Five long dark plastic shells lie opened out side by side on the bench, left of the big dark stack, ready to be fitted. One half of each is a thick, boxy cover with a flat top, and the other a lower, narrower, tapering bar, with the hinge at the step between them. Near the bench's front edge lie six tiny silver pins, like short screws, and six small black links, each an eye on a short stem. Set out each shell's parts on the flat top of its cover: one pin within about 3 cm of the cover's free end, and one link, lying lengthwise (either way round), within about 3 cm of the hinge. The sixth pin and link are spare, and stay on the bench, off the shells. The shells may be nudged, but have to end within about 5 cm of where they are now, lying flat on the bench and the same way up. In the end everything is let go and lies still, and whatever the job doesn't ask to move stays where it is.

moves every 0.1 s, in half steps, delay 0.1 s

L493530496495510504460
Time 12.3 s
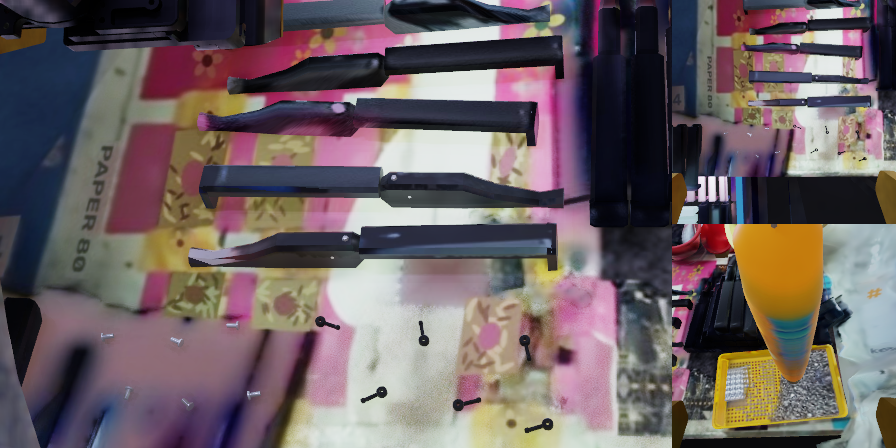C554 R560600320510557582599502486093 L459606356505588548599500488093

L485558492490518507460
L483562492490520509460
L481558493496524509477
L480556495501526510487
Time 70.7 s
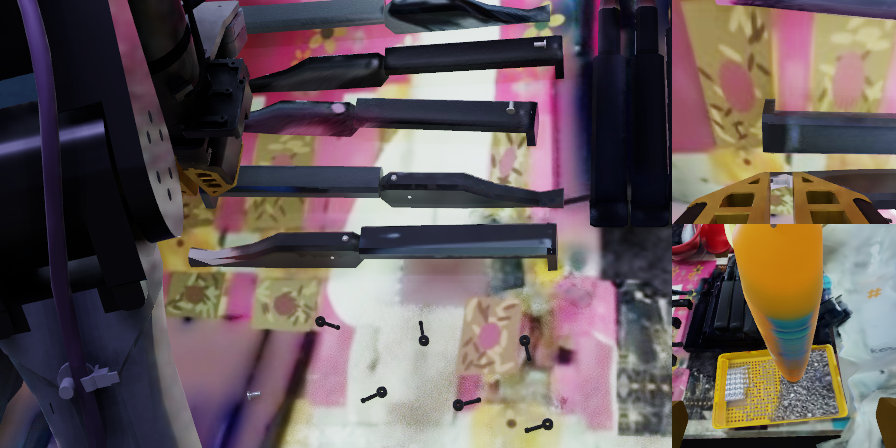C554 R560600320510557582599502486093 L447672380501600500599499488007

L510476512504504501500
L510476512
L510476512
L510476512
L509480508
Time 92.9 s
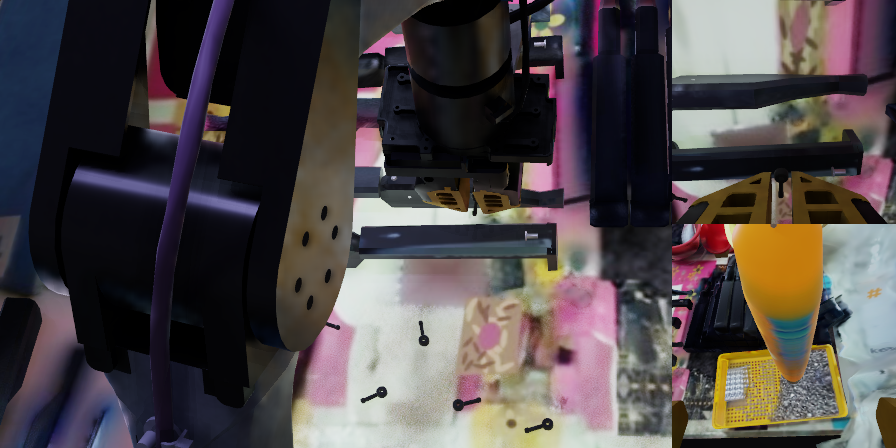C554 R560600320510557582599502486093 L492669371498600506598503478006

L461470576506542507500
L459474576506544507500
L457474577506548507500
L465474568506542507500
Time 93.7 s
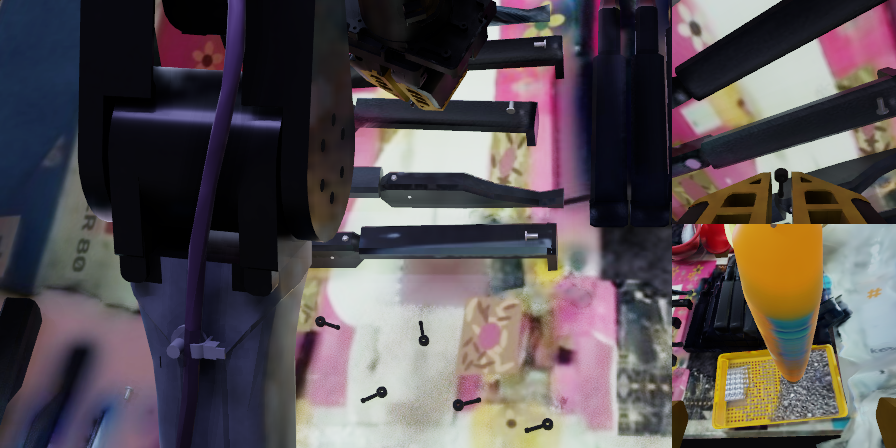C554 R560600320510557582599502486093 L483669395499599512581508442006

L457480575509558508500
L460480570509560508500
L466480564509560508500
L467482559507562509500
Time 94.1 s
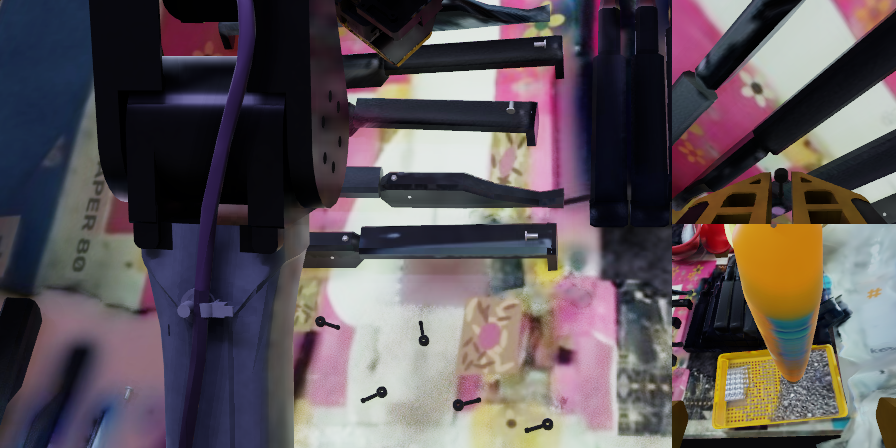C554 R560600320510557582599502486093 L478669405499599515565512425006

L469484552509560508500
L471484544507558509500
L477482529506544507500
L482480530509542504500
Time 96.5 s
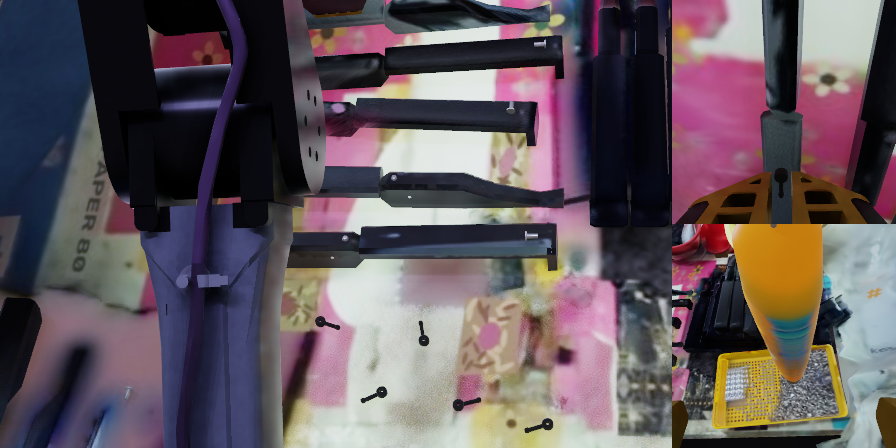C554 R560600320510557582599502486093 L469671419506597522493522403006

L501490504
L501490504
L501490504
L501490504
L502492501
L502492501
L502494499
L502494499
L500494500
L500494500
L500494500
L500494500
L500496500
L500494500
L500496500
L498496499
L505500503
L511504503502498499500
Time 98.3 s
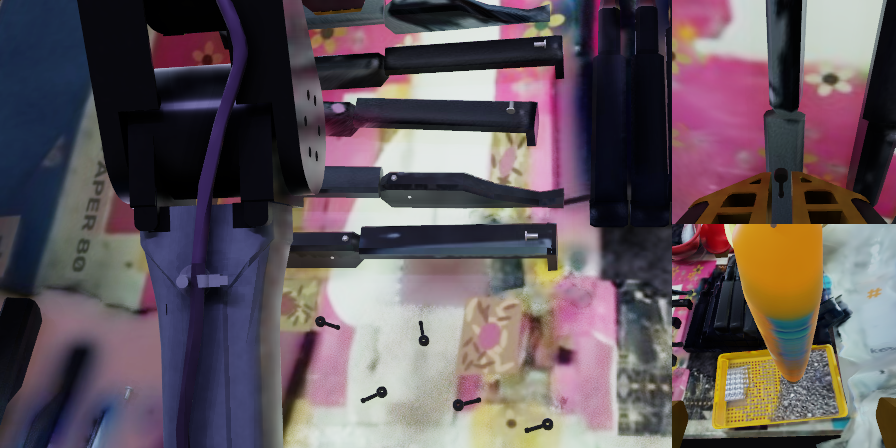C554 R560600320510557582599502486093 L469670419506597522493523403005

L514510504
L516514506
L518516505502496499500
L516522504
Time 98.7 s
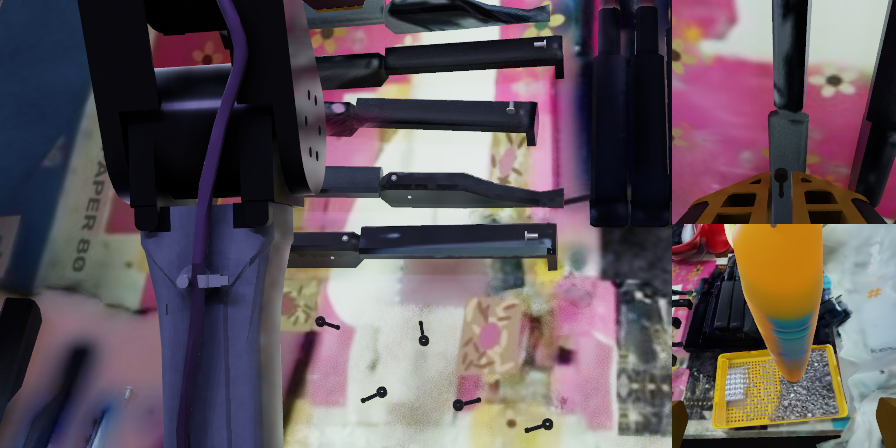C554 R560600320510557582599502486093 L469670420506597523494523403005

L511528503
L504526501
L502520499
L502516499
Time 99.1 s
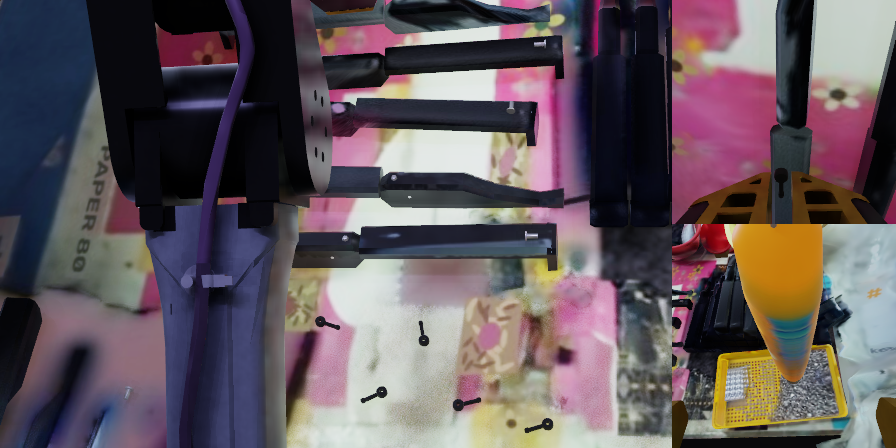C554 R560600320510557582599502486093 L471672421506597524494524403005

L501518498
L502514499
L502514499
L502512499
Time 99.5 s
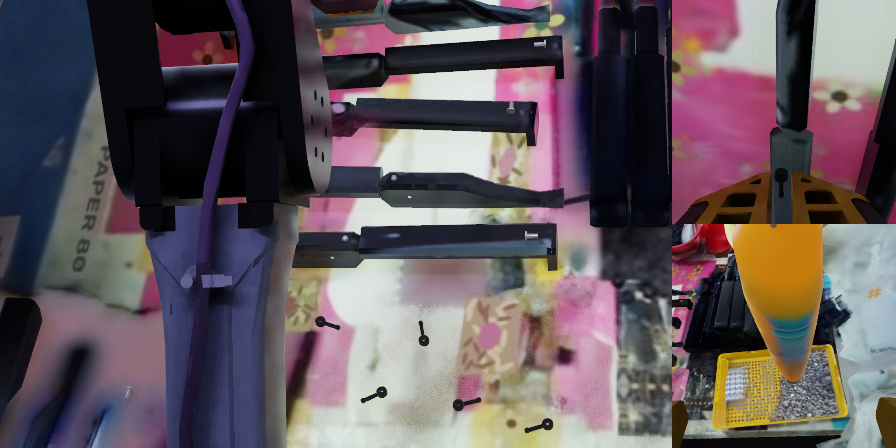C554 R560600320510557582599502486093 L471673421506597524495524403005

L501510498
L501508498
L501506498
hold
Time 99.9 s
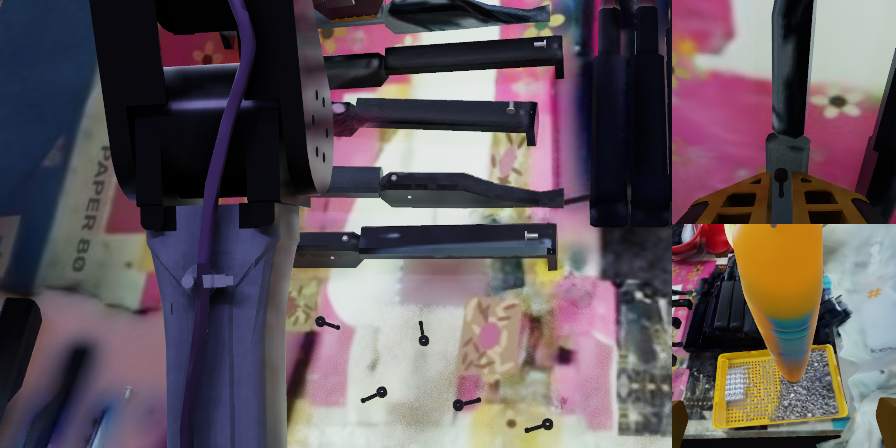C554 R560600320510557582599502486093 L471674420506597524495524403005

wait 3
L500504500
L502504499
L502504499
L502504499
L502504499
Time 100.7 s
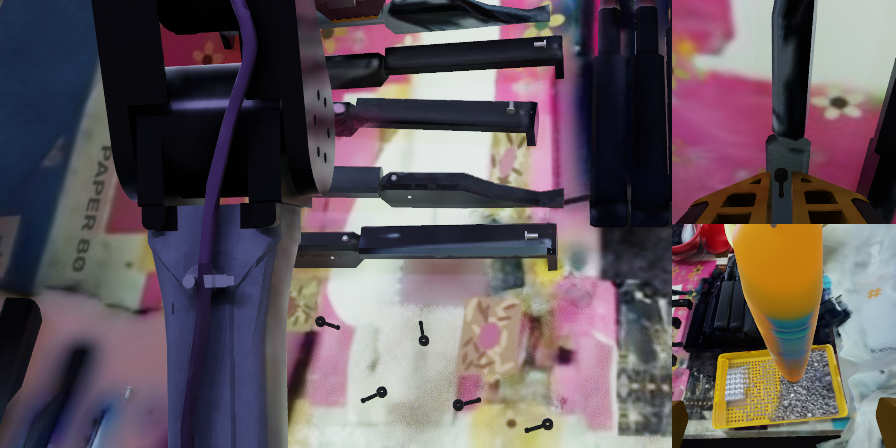C554 R560600320510557582599502486093 L471674420506597524495524403005

hold
L502502499499502498521
L502502499499502498521
L500502500500502500512
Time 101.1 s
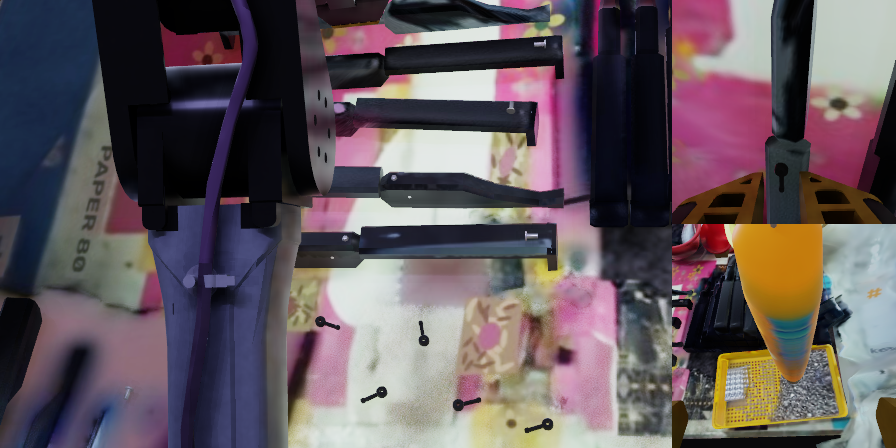C554 R560600320510557582599502486093 L471674420506597524495524403025

hold
hold
hold
L500472500506500498500
L502444499510500497500
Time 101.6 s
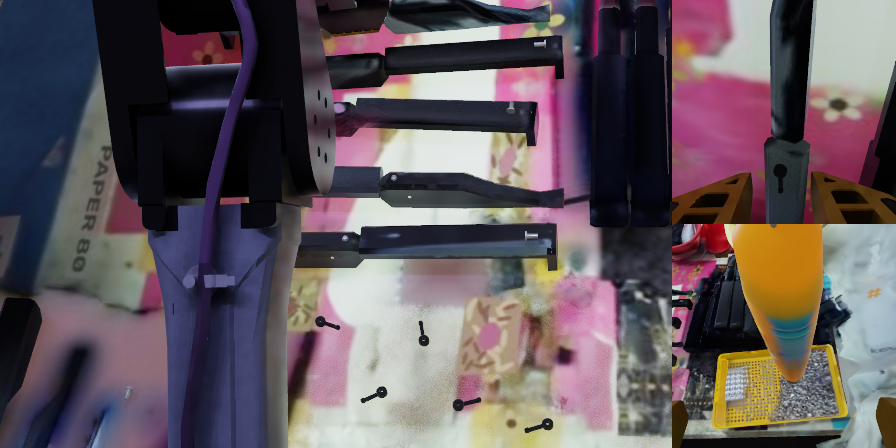C554 R560600320510557582599502486093 L471674420506597524495524403025

L505426474507484494500
L507412452504470493500
L510428426500460492500
L512450420498458492500
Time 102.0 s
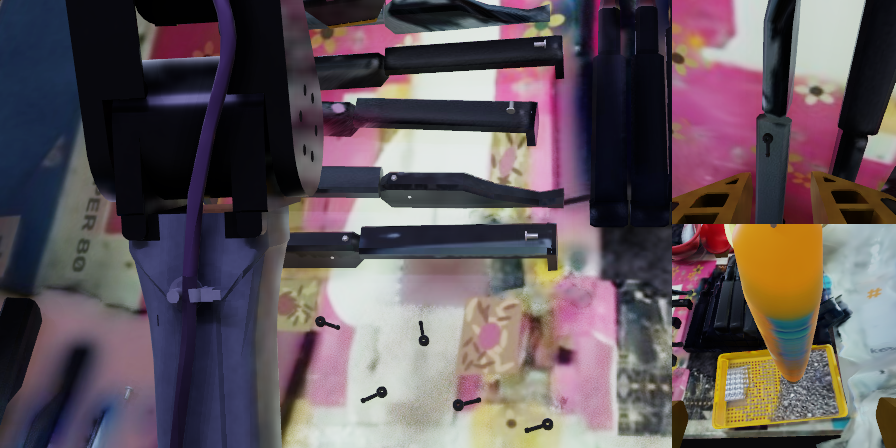C554 R560600320510557582599502486093 L472664413506597525504525403025

L510472418496458493500
L507486423498458494500
L506488426498456494500
L506486427501458496500
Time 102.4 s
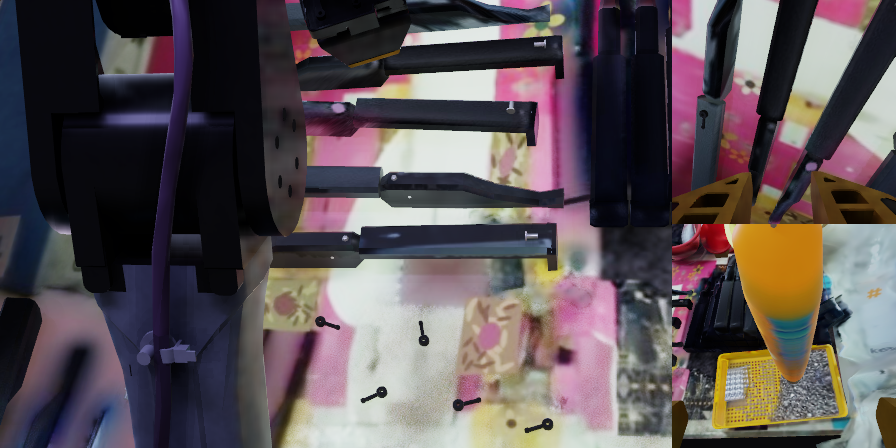C554 R560600320510557582599502486093 L475661397504598521522520404025

L507486431503456495500
L506490427501456496500
L506494432501458496500
L506500432500454494500
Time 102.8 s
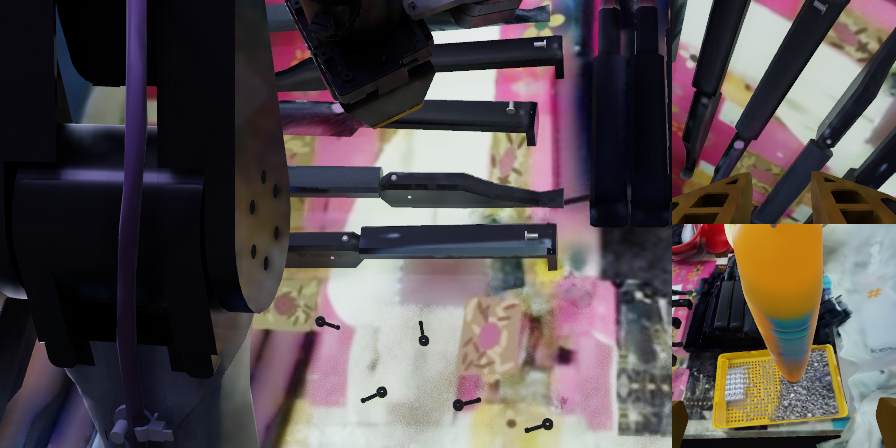C554 R560600320510557582599502486093 L477660384503598520537517409025

L504506428498452494500
L504506441498458494500
L504512441498454494500
L505518438498450494500
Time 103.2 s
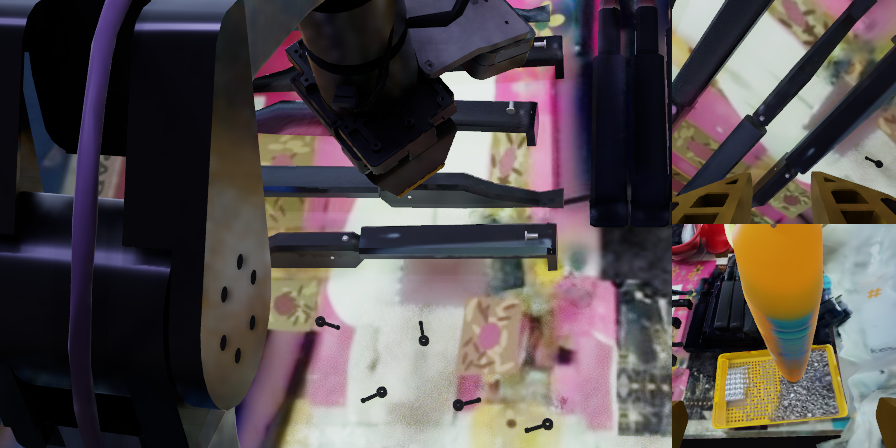C554 R560600320510557582599502486093 L479661372502598518555514417025

L501514454499458496500
L502518458499456496500
L503524460498452494500
L501522466497460497500
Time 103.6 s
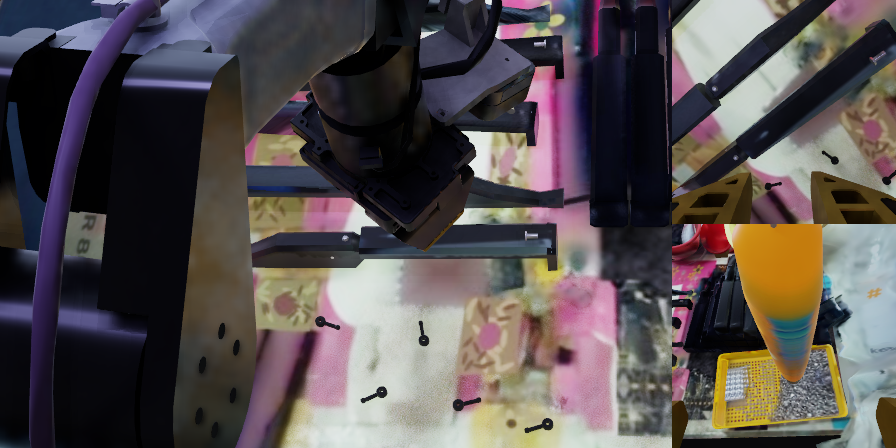C554 R560600320510557582599502486093 L481665361502599516572510431025

L501524468497458497500
L502524477498456494500
L500522477499462496500
L501522483496460495500
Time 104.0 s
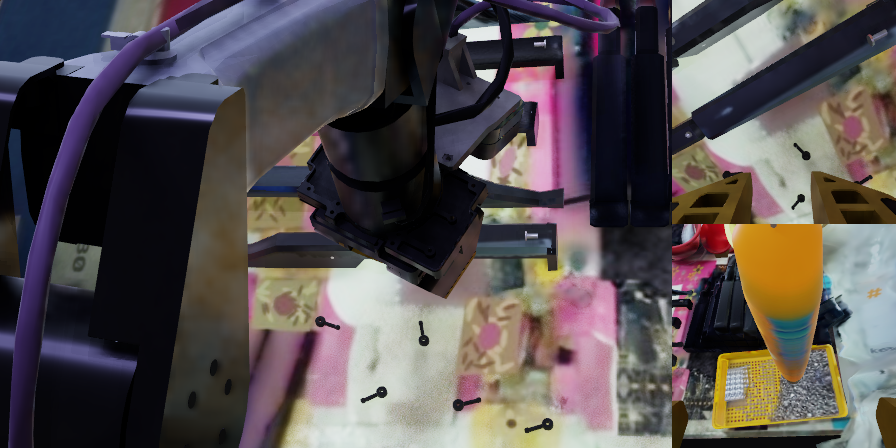C554 R560600320510557582599502486093 L481669355501599512583506445025

L504520491498462494500
L504522491498462494500
L502518491499472496500
L503516495496472495500
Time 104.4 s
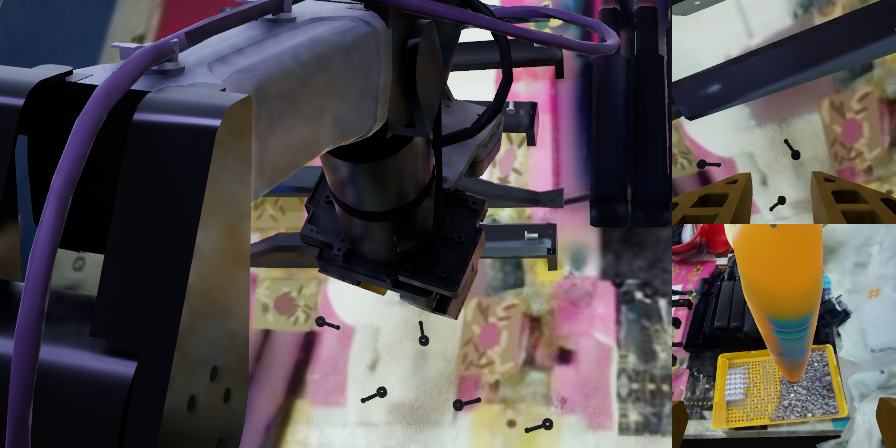C554 R560600320510557582599502486093 L482672353500599512591505459025

L503516497496470495500
L505518496496468493500
L502520493494472493500
L502522493491464492500
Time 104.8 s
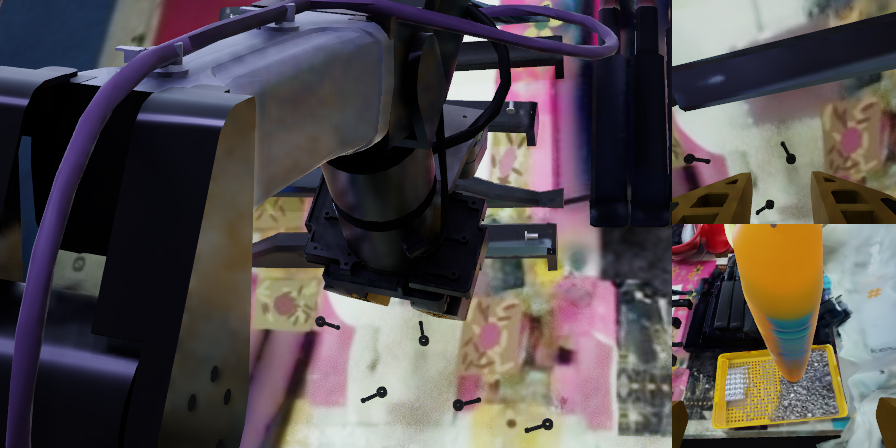C554 R560600320510557582599502486093 L482673354501599512596503471025

L502524493490456493500
L502524493490462493500
L500524494491474496500
L500524492489486499500
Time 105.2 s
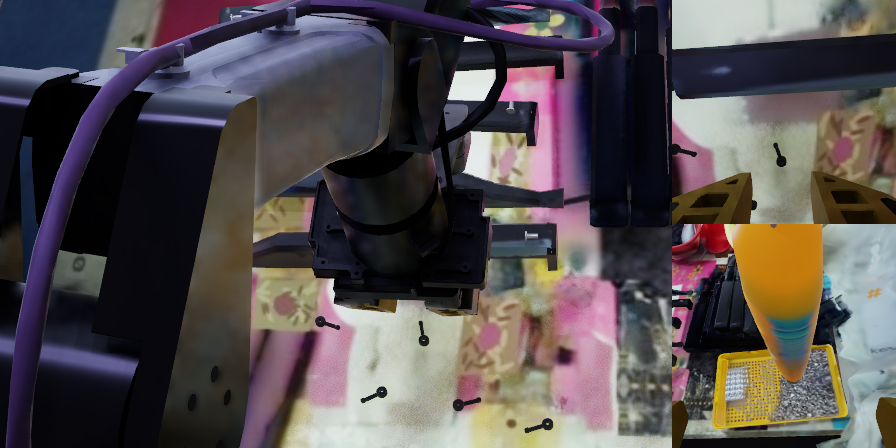C554 R560600320510557582599502486093 L483673354502599512599500484025

L498522492489490499500
L498522492489494499500
L498520492490494501500
L496516495492496500500
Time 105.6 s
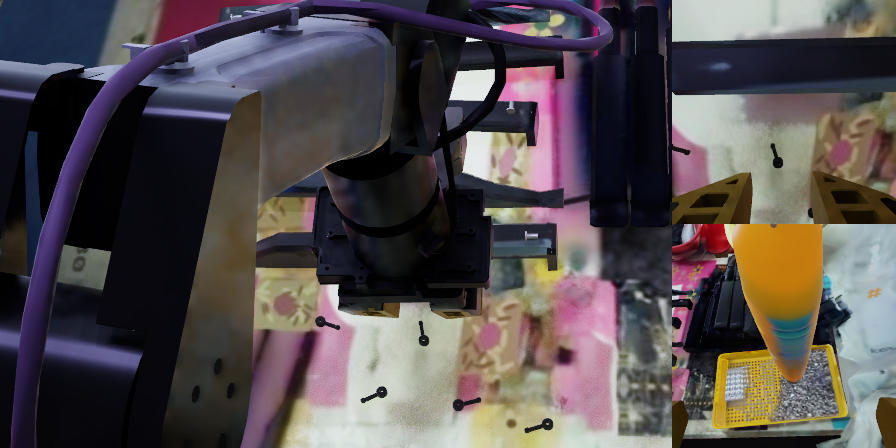C554 R560600320510557582599502486093 L484675353502599510599499488025

L497508497
hold
hold
hold
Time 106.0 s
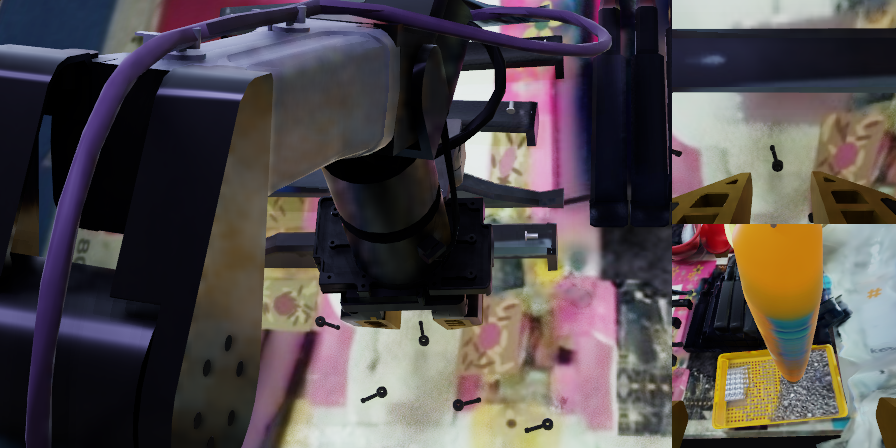C554 R560600320510557582599502486093 L484676353502600508599499489025

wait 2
L497516497497500503500
L495534491491502505500
L494536487489502505500
L494532487489502505500
L495516491495502504500
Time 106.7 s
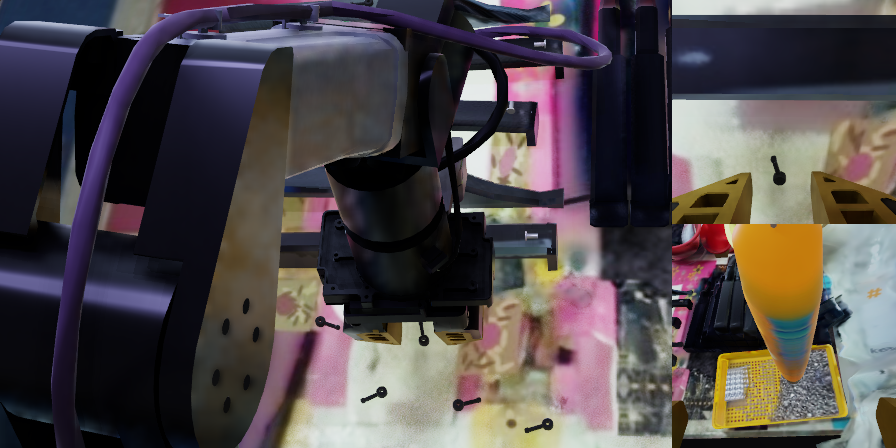C554 R560600320510557582599502486093 L483681352501600503599500489025

L496508495
L496506495
L496506495
L496506495
L496506495
L496506495
L496506495
L496506495499502502481
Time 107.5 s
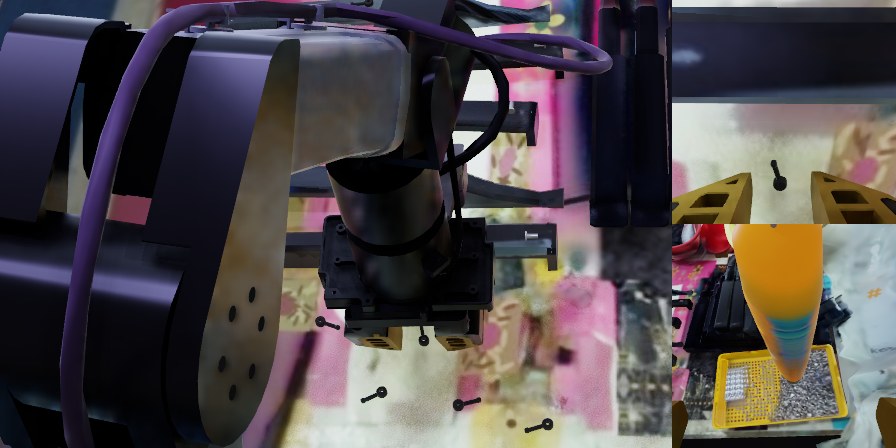C554 R560600320510557582599502486093 L483681352501600503599500489025

L496506495499502502481
L496506495499502502491
L496506493
L496506493
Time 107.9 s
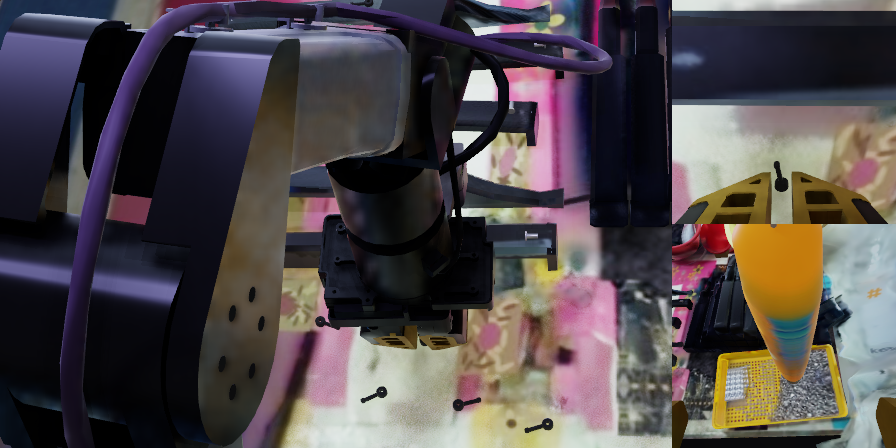C554 R560600320510557582599502486093 L483681352501600503599500489006

L496506495
L498480494499500502506
L498454494
L496430516499518502500
L495408541501534502500
L496404574504546501500
